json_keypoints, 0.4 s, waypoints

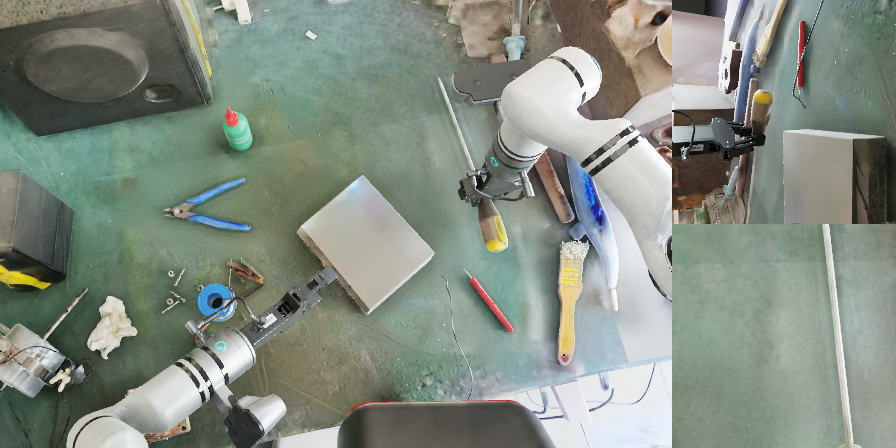R 409 -167 44, -1 -1 -100, 16 -99 1, 23. L 273 79 83, 57 -69 -45, -28 35 -89, 63. Camera 120 59 912, 28 -1 -96, -3 -100 0
{"right": {"points": [409.8, -165.5, 164.3, 405.4, -145.6, 44.1, 412.4, -187.6, 44.5]}, "left": {"points": [204.1, 161.6, 137.3, 260.9, 93.8, 46.2, 284.5, 64.7, 120.3]}}

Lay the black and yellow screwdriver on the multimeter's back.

{"right": {"points": [391.2, -95.5, 215.2, 390.9, -86.0, 95.1, 391.5, -106.0, 95.2]}, "left": {"points": [204.2, 161.6, 137.3, 260.6, 93.9, 45.6, 284.6, 64.5, 120.8]}}
